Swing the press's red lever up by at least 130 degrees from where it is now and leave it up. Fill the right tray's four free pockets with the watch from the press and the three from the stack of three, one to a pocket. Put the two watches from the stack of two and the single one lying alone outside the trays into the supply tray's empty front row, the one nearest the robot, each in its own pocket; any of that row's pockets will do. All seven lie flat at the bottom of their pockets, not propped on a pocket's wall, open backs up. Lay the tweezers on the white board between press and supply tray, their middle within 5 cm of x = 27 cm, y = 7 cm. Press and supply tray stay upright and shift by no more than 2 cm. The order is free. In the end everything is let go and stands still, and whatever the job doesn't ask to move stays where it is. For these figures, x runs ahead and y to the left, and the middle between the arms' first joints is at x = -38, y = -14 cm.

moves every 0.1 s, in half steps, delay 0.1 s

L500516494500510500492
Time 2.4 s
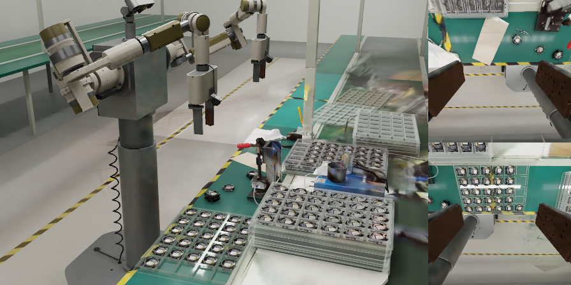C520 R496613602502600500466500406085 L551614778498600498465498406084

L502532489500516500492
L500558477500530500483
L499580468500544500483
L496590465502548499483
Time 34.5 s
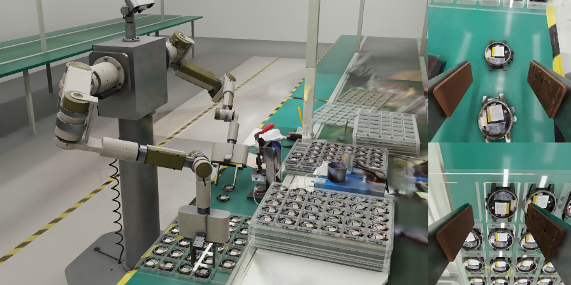C520 R496709569500600500405500530060 L514708709486577437402499520065

L503490526547488489500
L505490526548488491500
L501492527549488493500
L500494523547488496500
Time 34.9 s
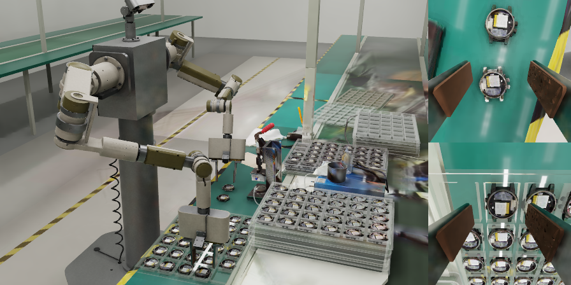C520 R496709569500600500405500530060 L515707716497595470401500511065

L502496523546488498500
L502510512529492498500
L503522501515496499500
L500514500506498500500
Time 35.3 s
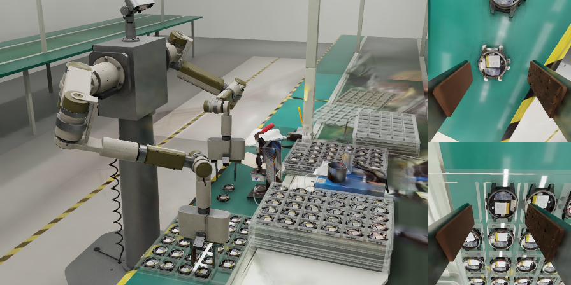C520 R496709569500600500405500530060 L515708721500600497400500503065

hold
hold
hold
hold
R501498521500500500508 L506518500500506500500
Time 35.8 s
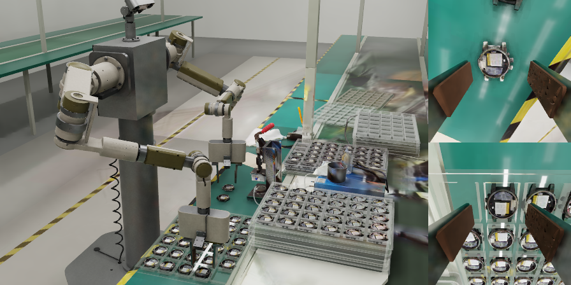C520 R496709569500600500405500530060 L516710721500600500400500502065

R505498545500500500508 L513536500500512500500
R510496581 L509538501500508500492
R515494612500496500500 L503532501500502500492
R516494626 L500516500500500500483
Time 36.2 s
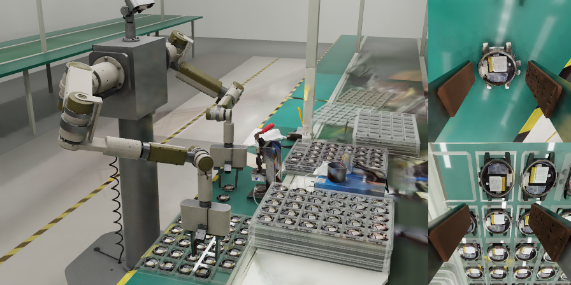C520 R497708581500600500405500531067 L517716721500600500400500508059

R516494628 L498504501500500500483
R516496626502496499500 L500500500500500500483
R517496630 L500500500500500500484
R517496630500496500500 L503476501500500500492
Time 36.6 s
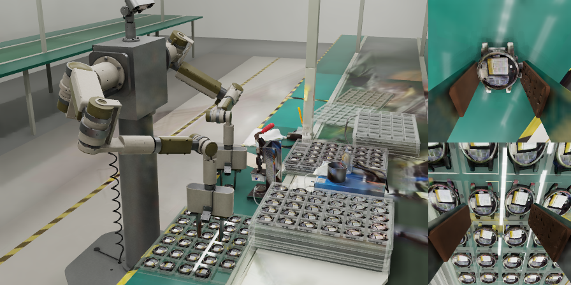C520 R500707608500600500405500530067 L517717721500600500400500508047

R516496628500494500500 L505454502500498500492
R517496630 L544454533500482500492
R516498628 L579464565500466500490
R516498632502494499500 L597468580500460500490
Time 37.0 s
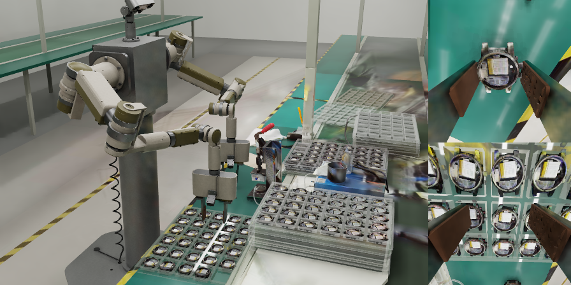C520 R504706635500600500404500528067 L523710726499600499400499499047

R515500631 L603470584499458498490
R516500628 L603472584501456497490
R516500632500496500500 L603470586502456499490
R514500629 L598472584500458500490
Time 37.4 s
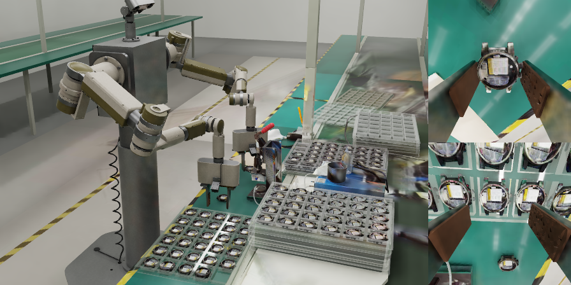C520 R507706661500600500403500526067 L543703743500600499405500468047

R514502633500496500500 L603474586500456500490
R514502629 L603474586500456500490
R514502627502496499500 L603474584500458500490
R509514590 L601476585500458500490
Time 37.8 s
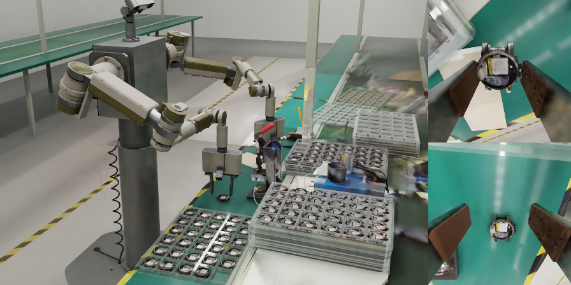C520 R511706688500600500403500524067 L565698761500600500420499440047

R503524550 L598478584499458498490
R501516521 L600480583501456497490
R498506507 L601480585502456499490
L597482580500460500490
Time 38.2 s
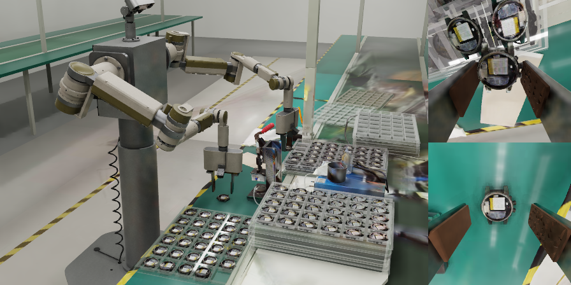C520 R511710697500600500403500524067 L587694778501600500444500417047

L594484579500460500490
L558506549500476500490
L530526525500488500490
L510520509
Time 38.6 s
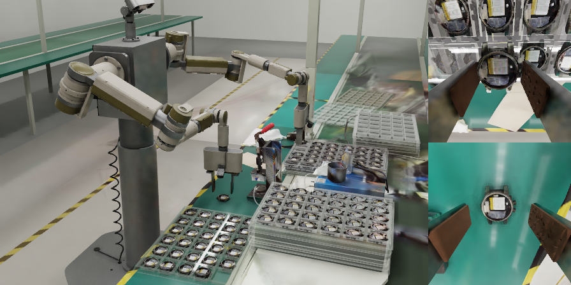C520 R511710697500600500403500524067 L603693792500600500465500406047

L503506503
hold
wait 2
R503518501 L499510503
R503536501500498500500 L496520506
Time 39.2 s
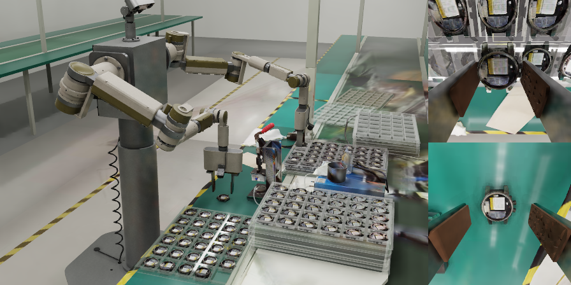C520 R512710697500600500403500524067 L603695793500600500466500406047

R501538502501498502492 L494526506
R498532501501498502492 L496526506500502500490
R498518501500500500483 L497520503
R498504501500500500483 L500514500
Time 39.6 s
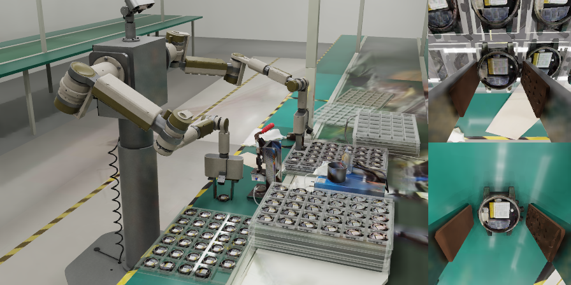C520 R512717697499600500403499522056 L602700793500600500465500406047

R500500500500500500483 L500506500500500500514
R500500500500500500485 L500500500500500500512
R499478498500500500486 L499474498
R501456496500500500492 L497454497
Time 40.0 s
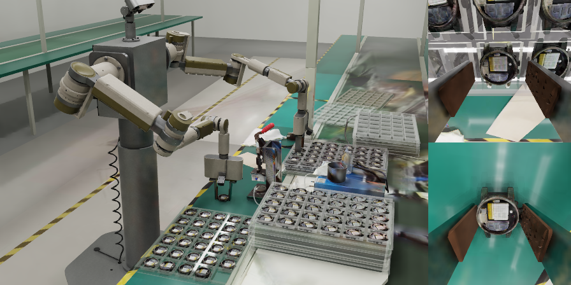C520 R512717697499600500402499522048 L602700793500600500465500406059

R503460448500502500492 L482432481500500500525
R505474401500502500492 L467420467500500500525
R503486380499502498490 L472434470499500498506
R504488369497504499490 L479448476
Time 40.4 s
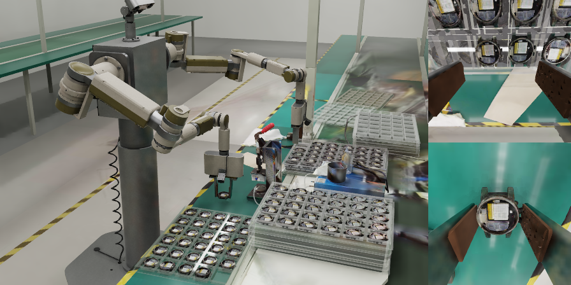C520 R512710685500600501403500523048 L598687789500600500465500406083

R503490367 L490474489
R503490372500504500490 L499494496
R502490370
R501490368
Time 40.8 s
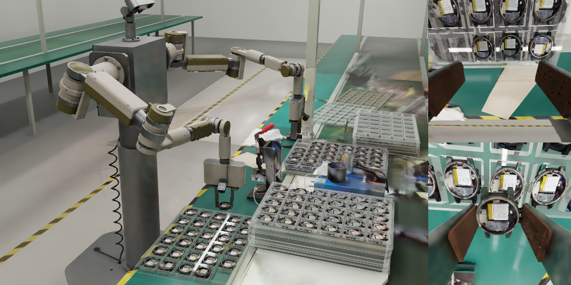C520 R512708658500600500403500524048 L596682787501600500464500407083

R501492368500504500490
R501492368
R502494370498504501490
R503494372
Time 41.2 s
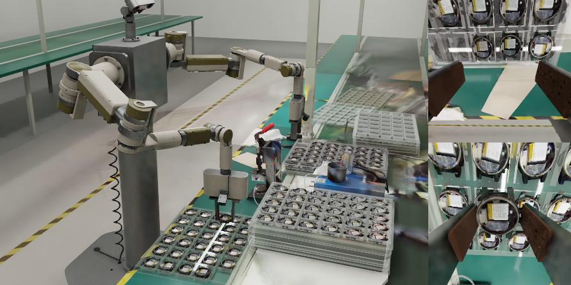C520 R513706630499600500403499525048 L596682787501600500464500407083

R501494372500504500490
R501494372500506500490
R501496372
R500496370
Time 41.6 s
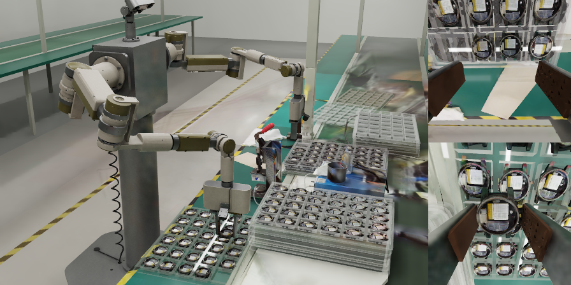C520 R513705603499600500404499527048 L596682787501600500464500407083

R501496372499504498490
R500496370499506498490
R497500380
R499502386500504500490
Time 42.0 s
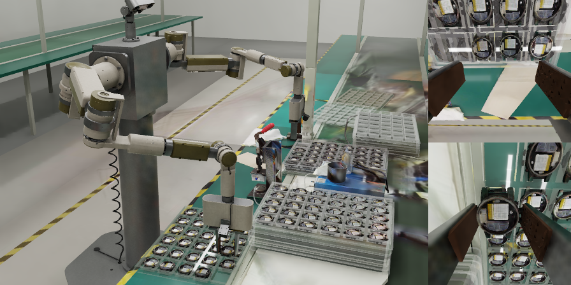C520 R513705576500600500404500529048 L596682787501600500464500407083

R493516432
R488530472
R490522495
R496506499
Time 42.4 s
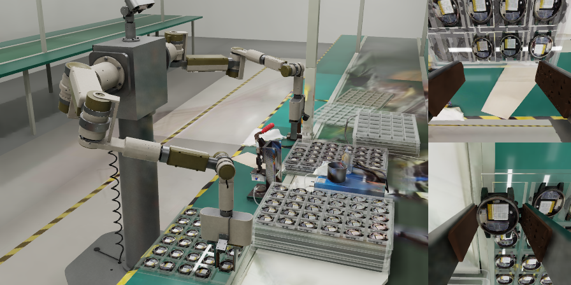C520 R511708564500600501405500531048 L596682787501600500464500407083

hold
hold
R494508500
R487516500
R485522499
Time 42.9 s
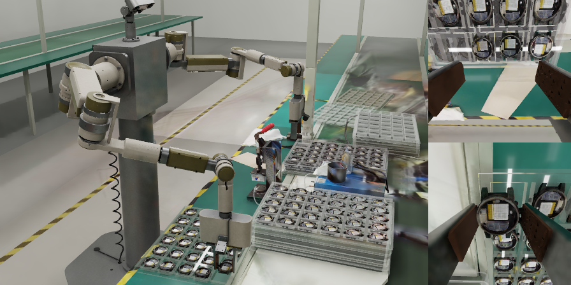C520 R511710564500600501405500531048 L596682787501600500464500407083

R485522499
R490518502
R496514501
R498510501
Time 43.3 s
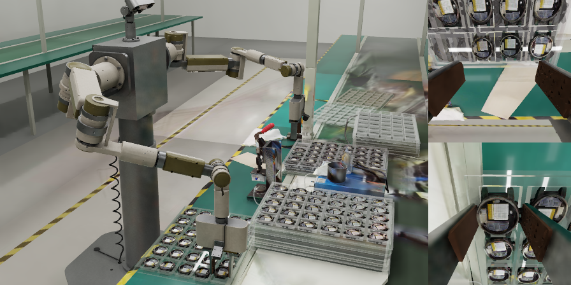C520 R508714564500600501405500530048 L596682787501600500464500407083

R498506501
R494502502
R491500503
R494498502500502500514
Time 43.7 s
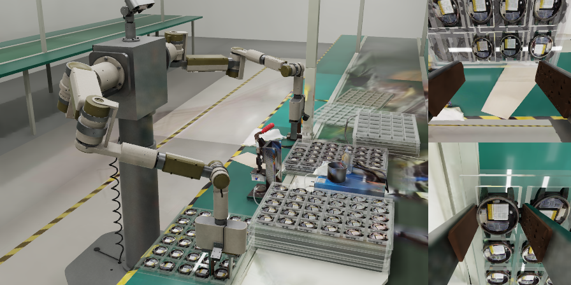C520 R508715564500600501405500530048 L596682787501600500464500407083

R497498499500502500512
R497476503
R495452504
R475432520500500500525
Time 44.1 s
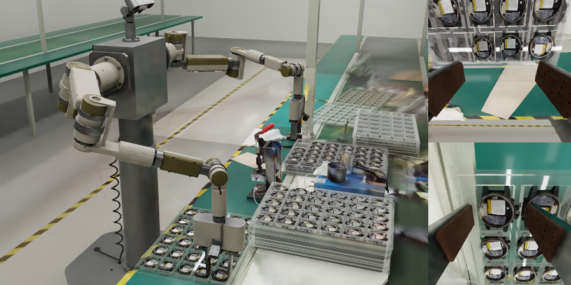C520 R507712565500600500405500531060 L596682787501600500464500407083

R454420538500500500525
R458436532500500500507
R467452527
R481474513
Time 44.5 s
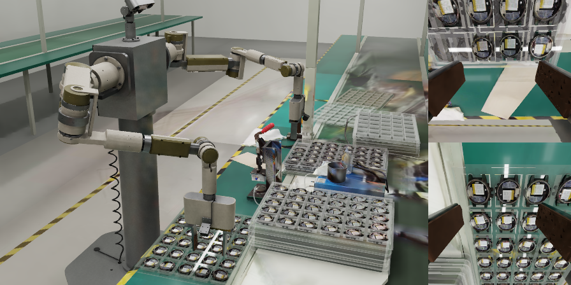C520 R499698572500600500405500531085 L596682787501600500464500407083

R496494501
hold
hold
hold
R513516489500500500492
